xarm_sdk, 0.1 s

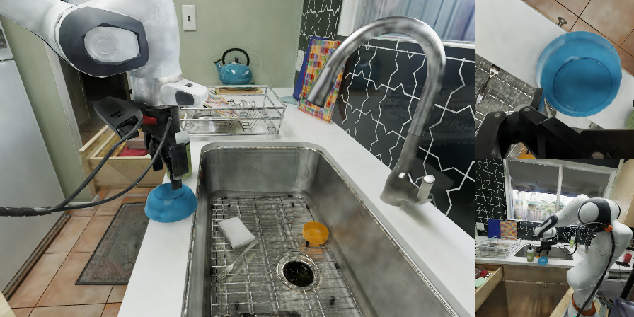R 442 -84 71, -2 1 -100, 28 96 1, 89. Camera 147 -477 369, 72 51 -46, 59 -81 2
arm.set_servo_cartesian([442.4, -83.7, 70.6, 179.6, -1.0, 163.9])
arm.set_gripper_position(850)

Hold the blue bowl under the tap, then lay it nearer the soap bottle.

arm.set_servo_cartesian([445.1, -85.2, 54.4, 180.1, -0.2, 164.0])
